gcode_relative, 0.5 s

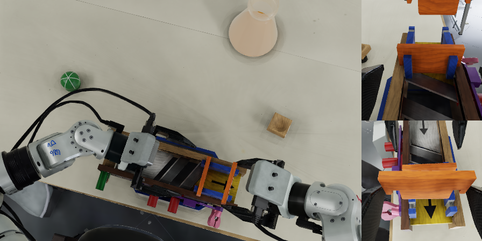R 206 -109 172, 7 83 -56, 99 -11 -4, 67. L 220 -21 133, -9 -96 -25, -100 9 0, 81. Camera 102 -44 918, 25 6 -97, 22 -98 0

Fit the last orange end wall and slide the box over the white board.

T1 G91 G1 X4.5 Y-2.5 Z-8.6 A2.3 B-1.0 C0.8 S25.6
T2 G91 G1 X0.0 Y0.0 Z0.0 A0.0 B0.0 C0.0 S82.3
